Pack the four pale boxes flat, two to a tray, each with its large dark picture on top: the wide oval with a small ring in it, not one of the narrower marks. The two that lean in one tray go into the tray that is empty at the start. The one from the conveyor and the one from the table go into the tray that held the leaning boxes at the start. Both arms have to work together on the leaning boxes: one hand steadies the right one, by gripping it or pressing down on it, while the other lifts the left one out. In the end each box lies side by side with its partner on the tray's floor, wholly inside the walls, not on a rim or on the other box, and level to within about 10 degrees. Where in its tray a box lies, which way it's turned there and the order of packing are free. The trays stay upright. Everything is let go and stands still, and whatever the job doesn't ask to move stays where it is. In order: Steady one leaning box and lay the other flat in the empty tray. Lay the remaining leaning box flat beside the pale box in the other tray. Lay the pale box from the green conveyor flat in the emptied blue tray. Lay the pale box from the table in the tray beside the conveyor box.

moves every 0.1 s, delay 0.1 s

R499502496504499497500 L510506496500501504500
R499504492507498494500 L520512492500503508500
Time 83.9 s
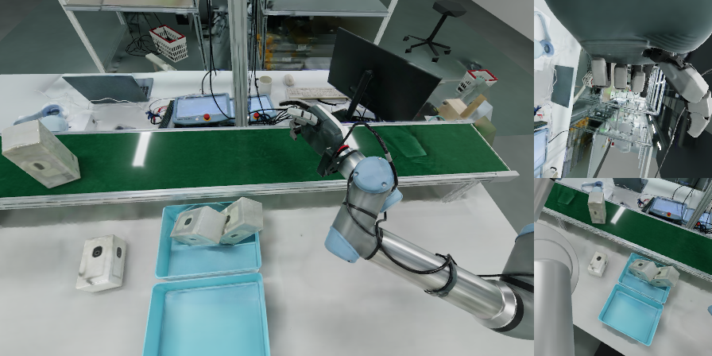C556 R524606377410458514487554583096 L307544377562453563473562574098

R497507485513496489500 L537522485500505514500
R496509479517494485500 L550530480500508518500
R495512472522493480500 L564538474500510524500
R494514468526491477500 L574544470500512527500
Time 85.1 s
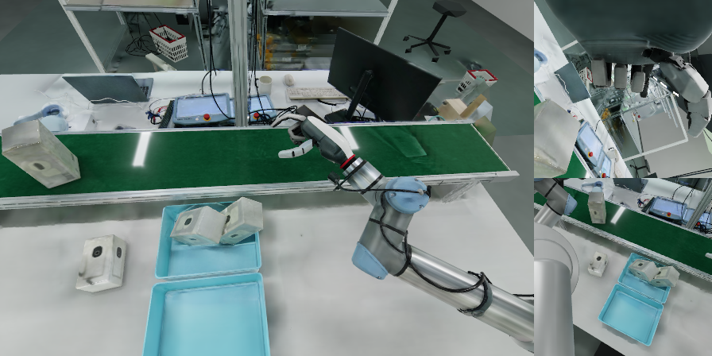C556 R520617357402511485485503599096 L356575356592505540462539584098

R494520462535490477500 L586557461502517533500
R494521462535490477500 L585557461502517533500
R495521462535490478500 L584559461503518532500
R495521462536490479500 L583560461503519532500
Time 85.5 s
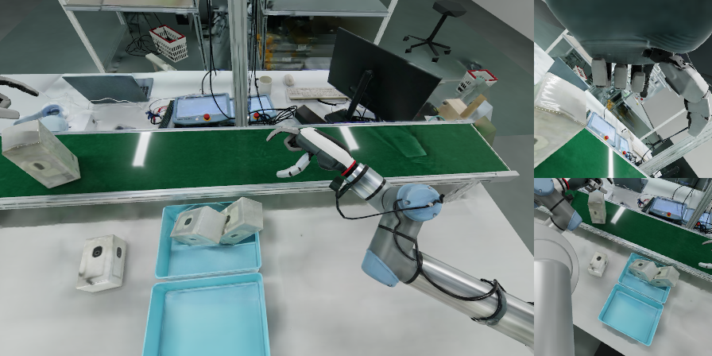C556 R518622348408535483475479594096 L377589347592530527465527590098

R495522463536490480500 L581563462504520531500
R495522463537490480500 L580565462504520531500
R495523463537490481500 L578568463504521530500
R495523463537490482500 L576570463504521530500
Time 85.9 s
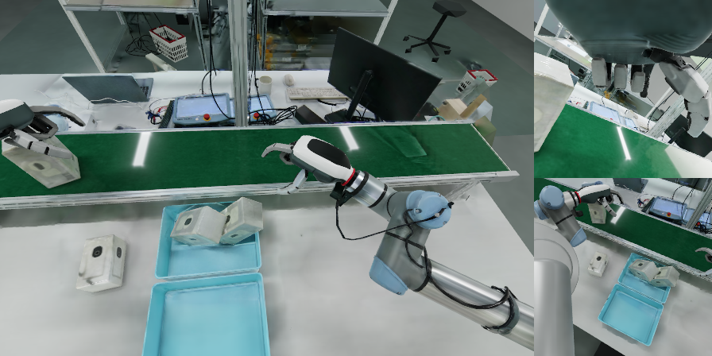C556 R517627339417555490462458582096 L397605338584552513475516595098

R496524463537490483500 L574573464505522530500
R496524463538490483500 L573574465505522529500
R496525463538489484500 L573575466506523528500
R496525463538489484500 L572576467507523528500
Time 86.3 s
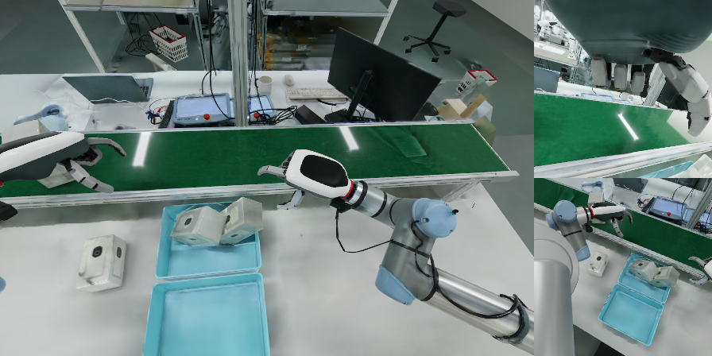C556 R516633331426567500450444566096 L412621330572569503487509599098

R497526464538489485500 L570578470507523527500
R497526464538488486500 L569580472508522527500
R497526465539488486500 L563577480508520525500
R497525466539488487500 L557575486508518523500
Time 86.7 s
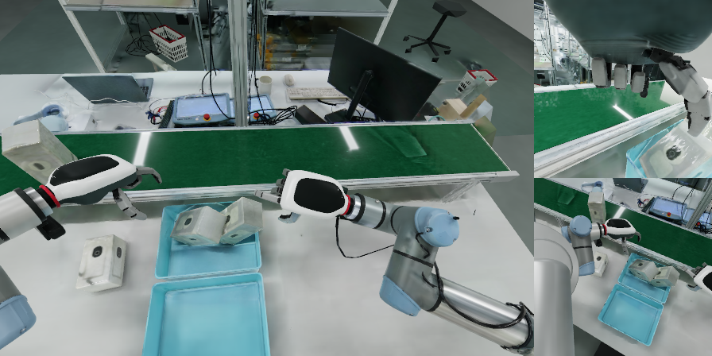C556 R516640322435574518435434538096 L431642322552586495507501600098

R497523469537488488500 L548565493507514519500
R498521472534489489500 L541556498506512516500
R498517478529490491500 L528539500504508511500
R498514483525492492500 L518525501502505507500
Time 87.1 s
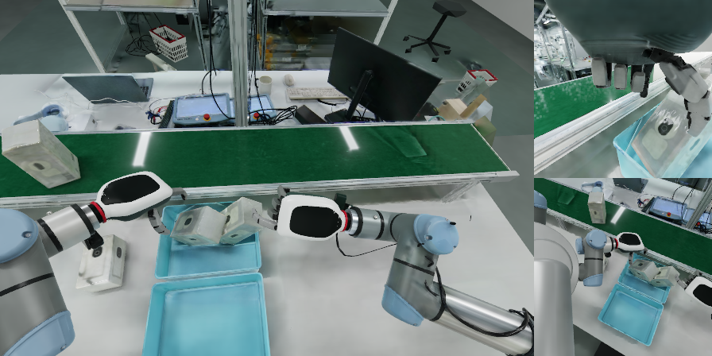C556 R515645315440573533427434514096 L441656321538592495518498598098

R499509489517494495500 L510513501501503504500
R499505493511496497500 L506506500
R499502496506498499500 L503503500
R499501498503499499500 L502501500
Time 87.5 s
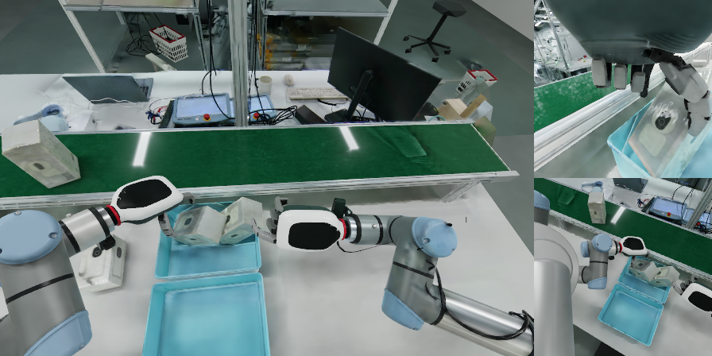C556 R515648312442570542423437498096 L444660321534594495521497598098

hold
hold
hold
R499498499
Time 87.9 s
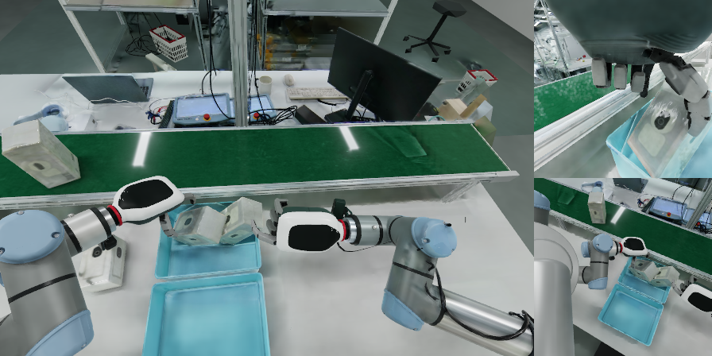C556 R515649312442570542422437497096 L444660321533594495522498598098

hold
hold
hold
hold
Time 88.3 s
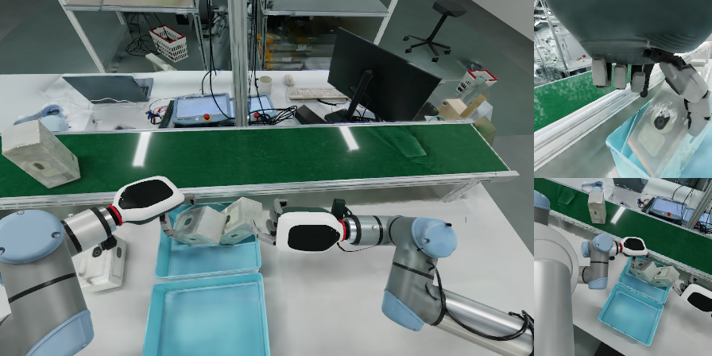C556 R514648312442570542422437497096 L444660321533594495522498598098

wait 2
R496504500503502501500 L498505501501500499500
R492506499507505501500 L497509501
R489509499510508501500 L503515500
R487512499512510501500 L509520499
R485512498513510501500 L515522497
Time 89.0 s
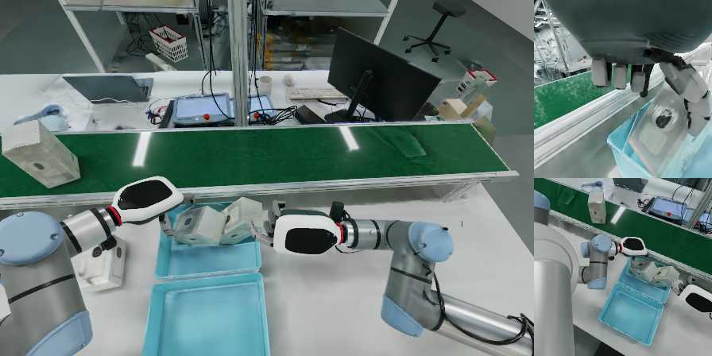C556 R512650312444567549423437497096 L444662321534594496521497598098

R484512498514511501500 L519523496
R483514502512509501500 L521523496
R482517507510508500500 L523523496
R480521515507506500500 L518518497
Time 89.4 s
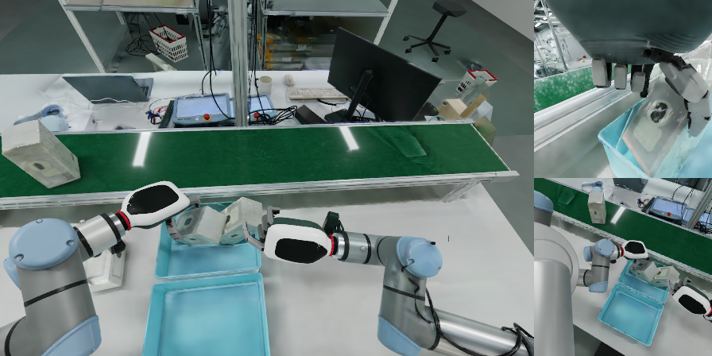C556 R509652311447561559423436497096 L447667321534594496521497598098

R479525521505504500500 L513513497
R478525524503502500500 L508508498
R479525525 L505504499
R484519520501500500460 L503503499
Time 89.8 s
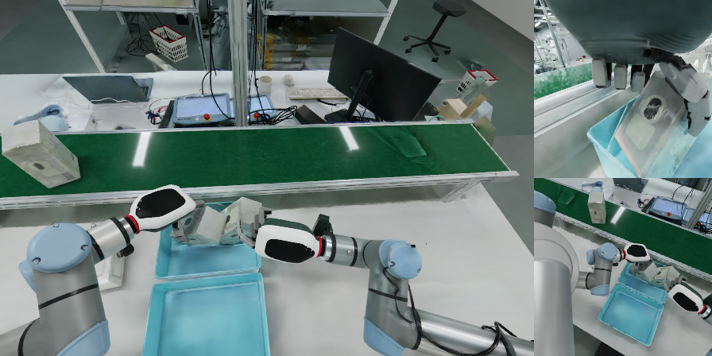C556 R503658316449558563423436497096 L451670320534594496521497598098

R490512515500500500460 L502502499
R494507509500500500460 L502501499
R498505505500500499460
R500504503500500499460
